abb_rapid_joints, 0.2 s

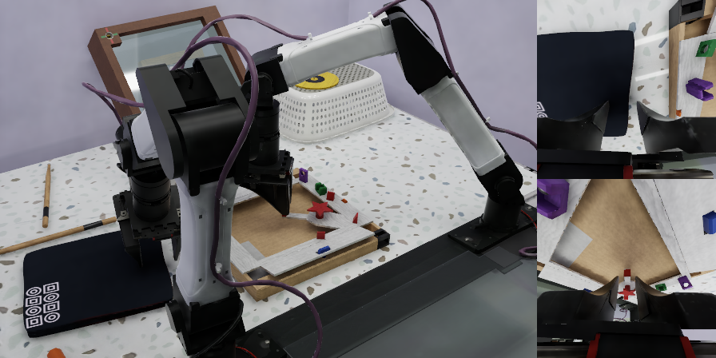R joints 54 128 109 -70 0 6, 238 19 55, 0 1 -100, 73 -68 -1, 33. L joints -10 79 40 -26 2 5, 262 261 30, 40 -10 -91, -24 -97 0, 55. Camera -515 570 654, 71 -49 -51, -57 -82 0
T_ROB_R: MoveAbsJ [54.1,127.8,108.5,-69.7,0.0,5.9], vmax, fine, tool0;
T_ROB_R: g_MoveTo 33.5;
T_ROB_L: MoveAbsJ [-9.5,78.8,39.6,-26.4,1.9,4.9], vmax, fine, tool0;
T_ROB_L: g_MoveTo 54.7;

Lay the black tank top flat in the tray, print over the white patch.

T_ROB_R: MoveAbsJ [53.9,127.9,105.8,-66.1,-0.1,6.0], vmax, fine, tool0;
T_ROB_R: g_MoveTo 34.2;
T_ROB_L: MoveAbsJ [-9.4,79.7,39.0,-24.6,2.3,5.9], vmax, fine, tool0;
T_ROB_L: g_MoveTo 55.1;
